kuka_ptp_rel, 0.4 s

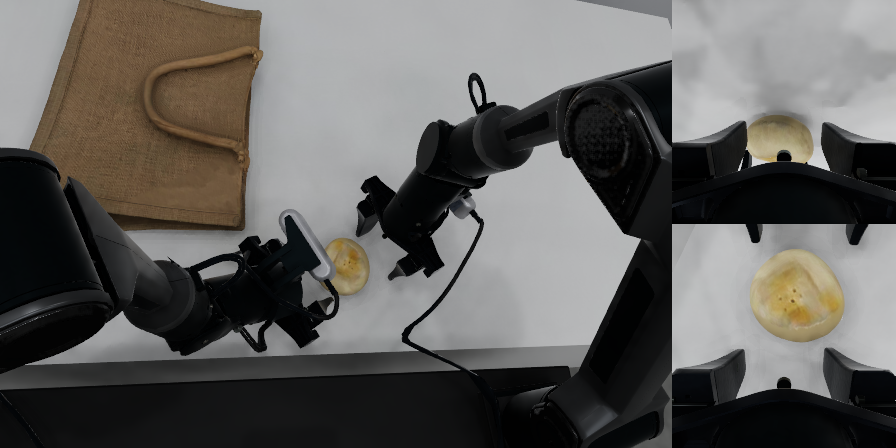R joints 14 119 -44 29 27 51, 233 -175 30, -15 17 -97, 86 52 -4, 66. L joints -65 130 -43 -6 -35 3, 190 -76 36, 35 -61 -71, 87 50 0, 65. Camera -2 -2 720, 36 -15 -92, -5 -99 14

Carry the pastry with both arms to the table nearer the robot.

R: PTP_REL {A1 -2.48, A2 -6.17, A3 -2.08, A4 -5.16, A5 8.22, A6 3.35}
R: GRIP(99.8)
L: PTP_REL {A1 -0.12, A2 -10.12, A3 3.54, A4 -0.48, A5 6.06, A6 0.64}
L: GRIP(99.8)
